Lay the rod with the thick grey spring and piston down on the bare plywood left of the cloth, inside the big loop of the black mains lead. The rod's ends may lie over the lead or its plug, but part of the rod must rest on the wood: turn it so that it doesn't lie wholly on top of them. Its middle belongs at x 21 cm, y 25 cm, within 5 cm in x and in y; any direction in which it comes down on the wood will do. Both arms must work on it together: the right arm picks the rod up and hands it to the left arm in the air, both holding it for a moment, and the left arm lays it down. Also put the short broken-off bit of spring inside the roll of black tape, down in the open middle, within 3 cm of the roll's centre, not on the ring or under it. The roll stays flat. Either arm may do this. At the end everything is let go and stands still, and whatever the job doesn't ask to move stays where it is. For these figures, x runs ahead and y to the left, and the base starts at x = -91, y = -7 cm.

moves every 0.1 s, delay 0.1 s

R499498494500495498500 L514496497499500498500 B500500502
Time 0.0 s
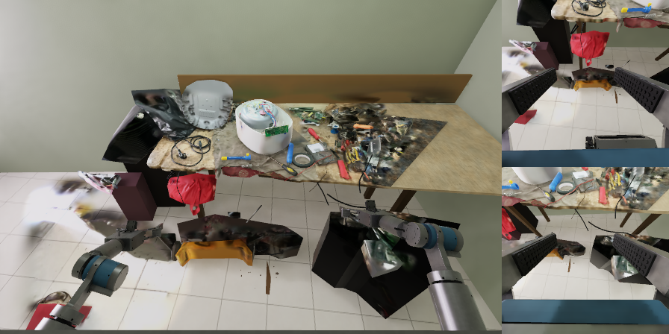C543 R602690397499569573600501500093e608638253 L404699381500567574600499501093e400641236 E500543

R496498489499491497500 L527490495498500495500
R496497481499486495493 L543485492496500492492
R495496476499481494494 L554482489495500490492
R495496473498479493490 L560481488495500489488
R495495473498479493494 L561481488495500489494
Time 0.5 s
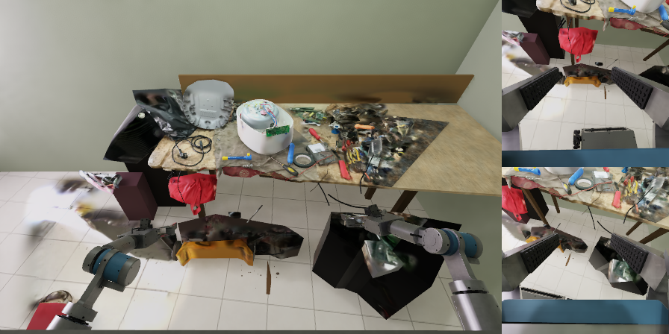C543 R599688388487570570596492526086e619637248 L424694377508571570599488501084e408641237 E500543

R495495473498480493491 L561480488495500489491e513500509
R495495473498480493494 L560480488495500489494e506500511
R494495473499479493491 L558481488495500490490
R495495473499479493494 L559480488495500489494
R495495473498479493491 L561479488495500489491e511498514
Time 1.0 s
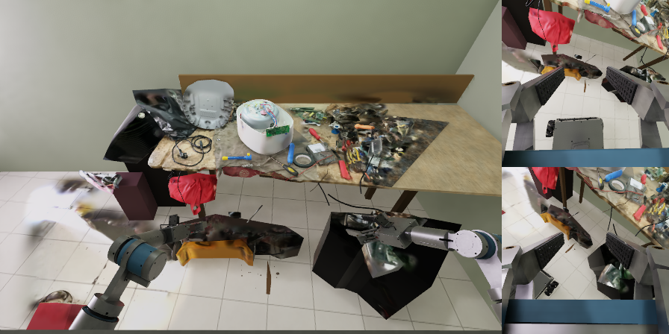C543 R596685374471574560576480562072e636631244 L456685371522574563595468504070e419641241 E500543

R494494475498480493494 L559480488495500489494e504498516
R495494475498480493491 L560481487495502490491
R495494474498479493495 L560481487495500490494
R495493474499479493491 L560480488495500489491e515495514
R495493474499480493494 L560480488495500489494e507496518
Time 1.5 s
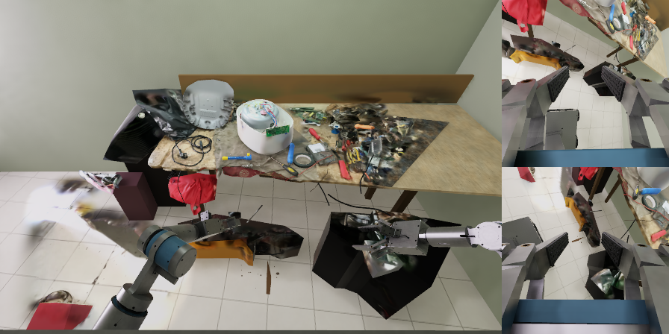C543 R593682359461581543541473587059e646625246 L489674365537573557586450508056e429639247 E500543

R495494475499480493491 L558481488495501490491
R494494476499480493495 L558480488495501490494
R496496483499486495495 L544484490496500492494e506495514
R497496489499490496500 L532488493497500494500e495498517
R498498495499495498500 L514494497
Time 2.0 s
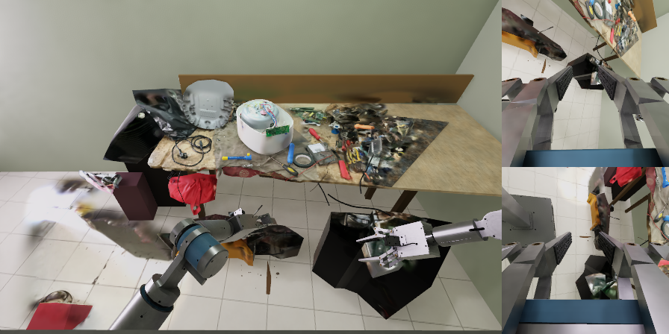C543 R590680346459587528507472596048e651621249 L517665360550570551577437512045e435636254 E500543

L503498499
hold
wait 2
R500506501e500507499 L500506499e499507500
R500513501e500514499 L500513499e500514500
R500518500e500518499 L500518500e500518500
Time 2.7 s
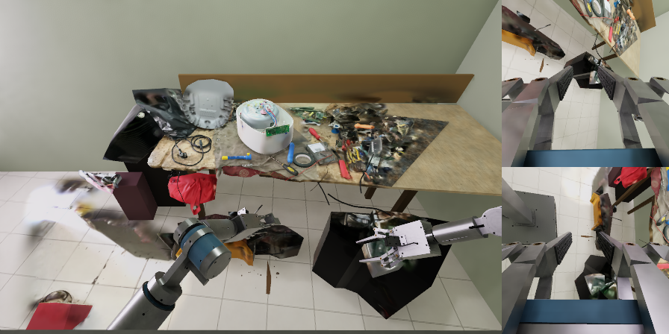C543 R590685348459587527505472596048e650626252 L519670362551570550576436512044e434641259 E500543

R500518500e500518498 L500518500e500518500
R500518500e500518499 L500518500e500518500
R500518500e500518499 L500518500e500518500
R500518500e500518499 L499518499e500518500
R500518500e500518499 L499517499e499518500
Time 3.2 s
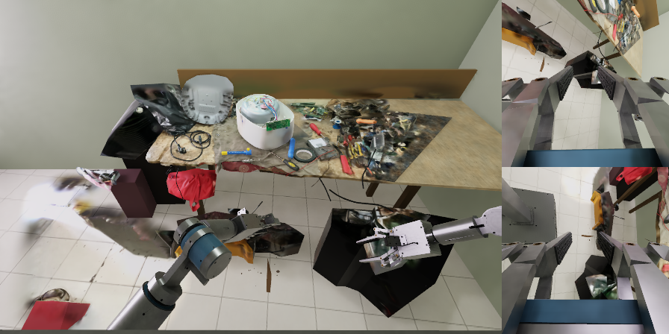C543 R589682344460587527505472596048e648623248 L518667358551570550576436511044e432638256 E500543

R500518500e500518499 L500518500e500518501
R500518500e500518499 L500518500e500518500
R500518500e500518499 L500518500e500518500
R500518500e501518499 L500518500e500518500
R500512500e501512499 L500512499e500513500
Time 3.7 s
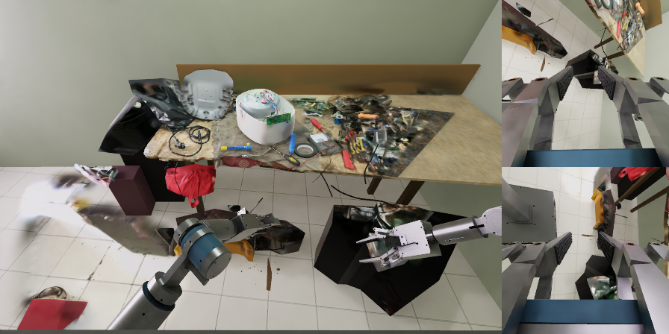C543 R590682344459587527504472596048e650622249 L519667358551570550576436512044e434637256 E500543

R500506500e500506499 L500506499e500507500
R500503500e500504499 L500502500e500504500
R499503500e501504500 L499502500e501504501
R499502500e502505500 L499503500e501505501
R500502500e502505500 L500503500e501506501
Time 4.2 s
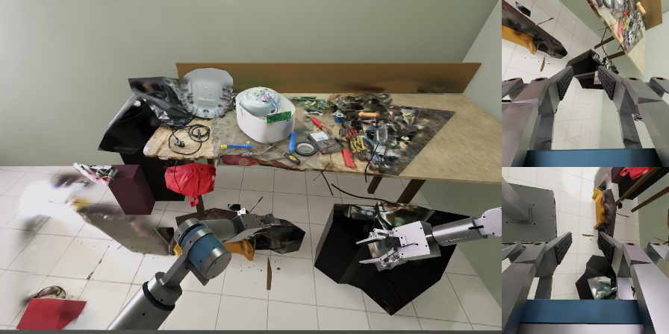C543 R589683341460587527506473596048e648623245 L518667357552570550576436511044e431638255 E500543

R500504501e501505499 L500503500e500505501
R500503500e500503499 L500502500e500503500
R500502500e501504499 L500503499e500504500
R500503500e501504499 L500503499e500505500
R500503500e502505500 L500502500e501506501
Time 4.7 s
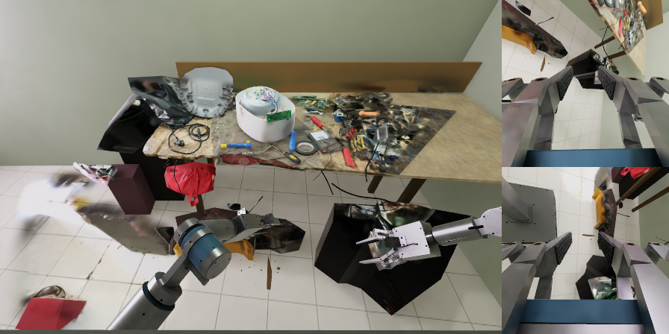C543 R589683341460587527505473596048e648623245 L518667357552570550576436511044e431638255 E500543

R500503500e502506500 L499503500e501507501
R500503500e501505499 L500504500e500505500
R500502500e501503499 L500503500e500503500
R500503500e501504499 L500503500e500504501
R500503500e501504499 L499502500e501505501
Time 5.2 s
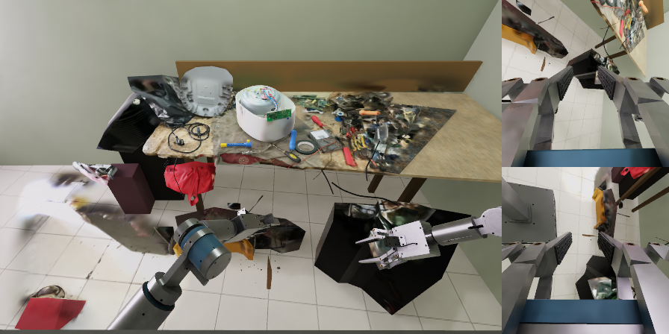C544 R591681343459587527505473596048e650622247 L520666358551570550576436511044e434637256 E500543

Re502504500 L500501500e501505501
Re501502499 L500502499e500503500
Re500501499 Le500501500
Re500501499 Le500501500
Re501500499 Le500501500
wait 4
B504502500
B509504501
B514506501
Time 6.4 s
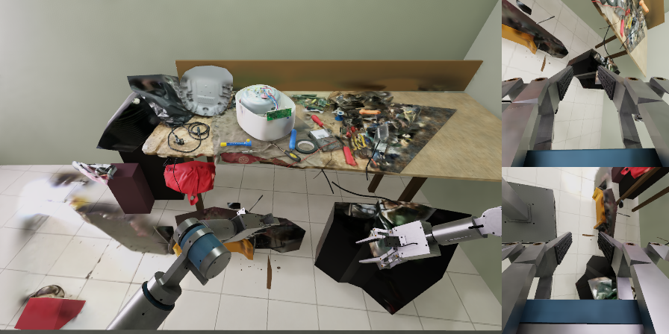C544 R591681343460587527505473596048e650622248 L520666358551570550576436511044e434637256 E500543

B517507501
B518508502
B518508502
B518508502
B518508501
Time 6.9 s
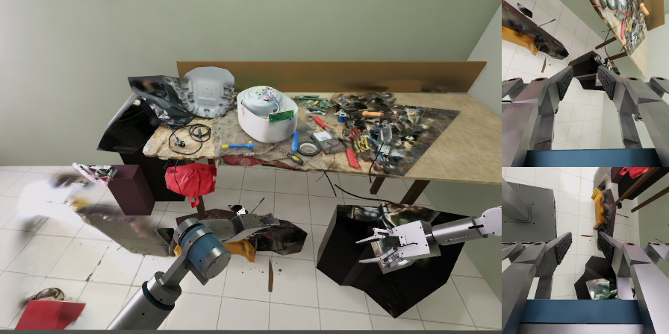C543 R588681343459587527505473596048e647622247 L516667358551570550576436511044e431637256 E500543

B518507501
B518507502
B518508502
B518508502
B518508502
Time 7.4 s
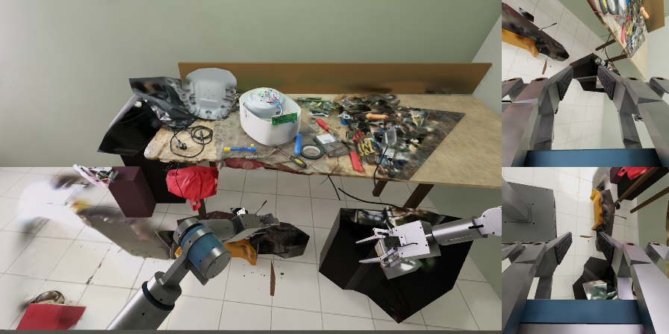C543 R588680348459587526503473596048e649621253 L517665362550570551576436513044e433636258 E500543

B518508502
B518508502
B518508502
B518508502
B518508502
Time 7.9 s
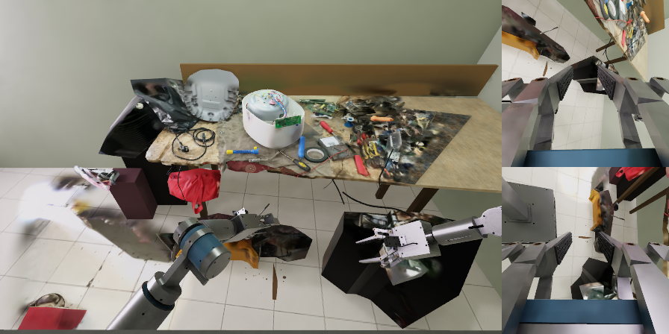C543 R585683341459587527505473596048e645624246 L513668356551570550576436512044e428639253 E500543

B518508502
B518508502
B518507502
B518507502
B518507502
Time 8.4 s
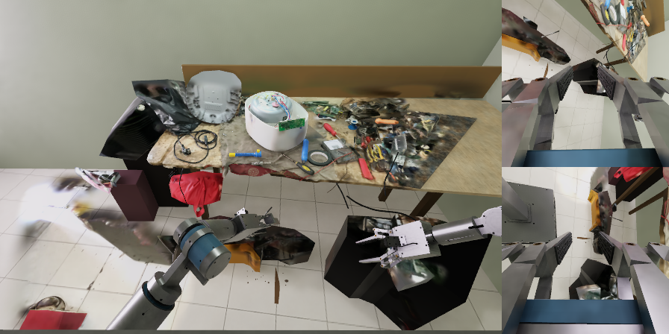C543 R587682344459587527505473596048e646623248 L515667359551570550576436511044e429638256 E500543

B517508501
B517508501
B517508502
B518508502
B518508502
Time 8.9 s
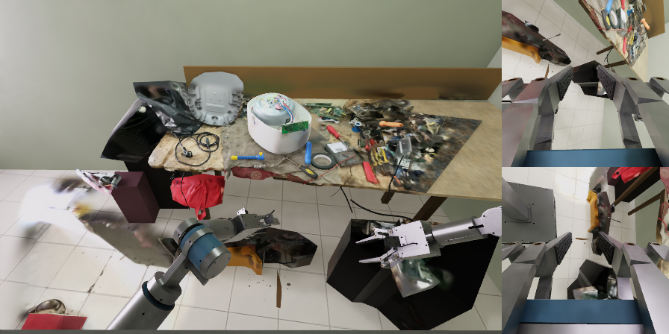C543 R590677343459587527505473596048e649618247 L518662357551570550576436512044e433633255 E500543

B518508502
B518508502
B518508502
B518508502
B518508502
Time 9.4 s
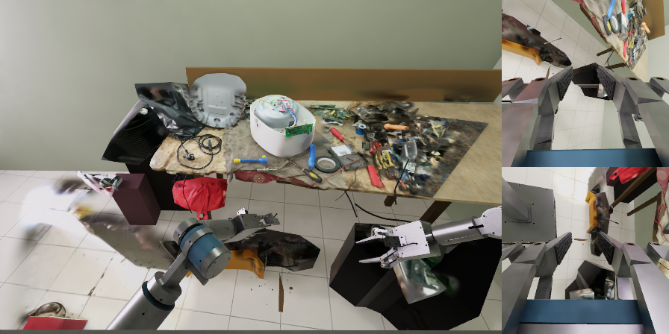C543 R583680344460587527505473596048e642621247 L512665359551570550576436511044e425636257 E500543

B518508501
B518508502
B518507502
B518507502
B518507502
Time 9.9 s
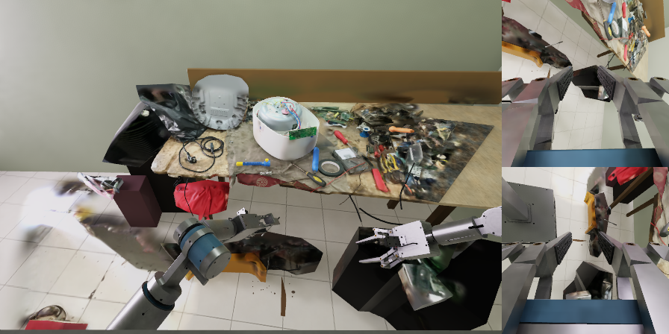C542 R590680347459587526503473596048e652620253 L518665361550570551576436513044e435635256 E500543

B518508502
B518508502
B518508502
B518508501
B518508502
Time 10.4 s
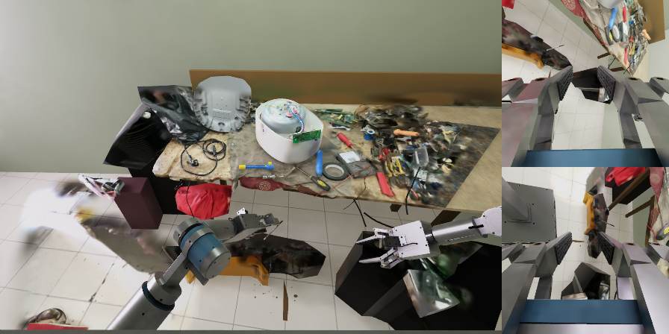C544 R586679342459587527505473596048e645620246 L514664357551570550576436511044e428635255 E500543

B518508502
B518508502
B518508502
B518508502
B518508502
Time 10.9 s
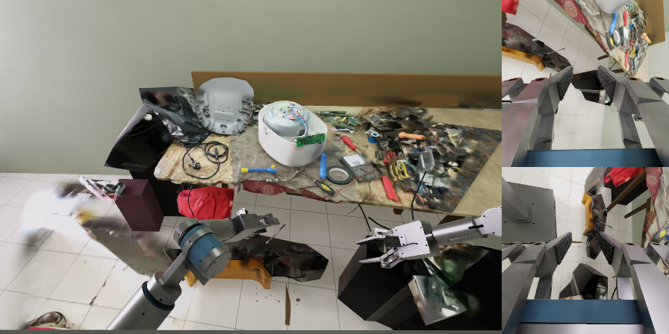C543 R588676342459587527505473596048e647617246 L516661356551570550576436511044e431632254 E500543

B518508502
B518507501
B518507502
B518507502
B518508502
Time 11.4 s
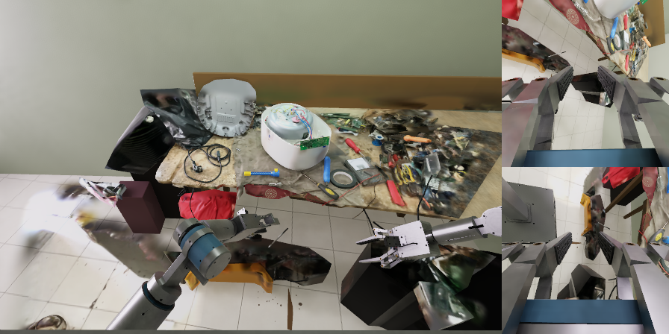C543 R593683345460587527505473596048e652624249 L522668360551570550576436511044e436639258 E500543

B518508502
B518508501
B518508501
B518508502
B518508502
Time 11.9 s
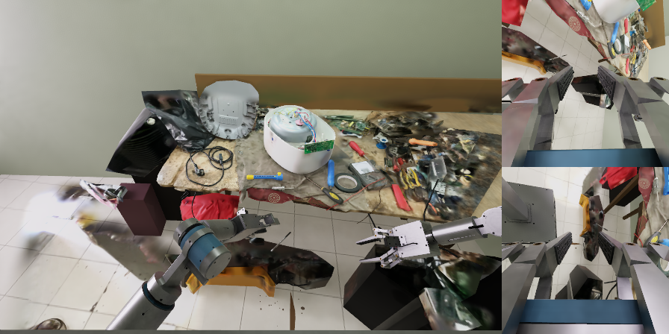C543 R585681341459587527504473596048e645622245 L513666355551570550576436512044e428637253 E500543

B518508502
B518508502
B518508502
B518508502
B518508502
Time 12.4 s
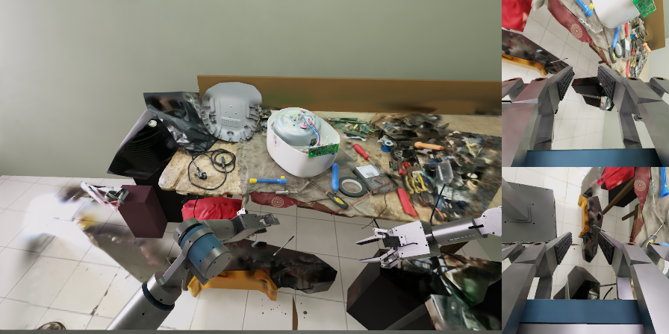C543 R588682343460587527506473596048e647622247 L517667358551570550576436511044e430638257 E500543

B518507502
B518507502
B518507501
B518508501
B518508502
